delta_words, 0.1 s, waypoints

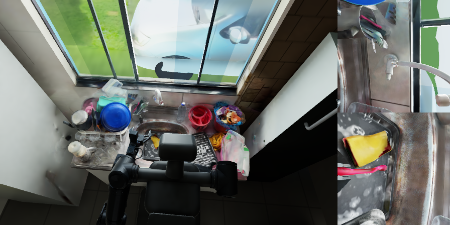R -13 1312 494, -6 68 73, 100 0 8, 12. L -160 1100 557, 23 24 94, 97 -1 -23, 107. Camera 1385, 1 85 53, 100 -1 0

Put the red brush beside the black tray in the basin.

R right 1 down 7 tipaway 0 close 12
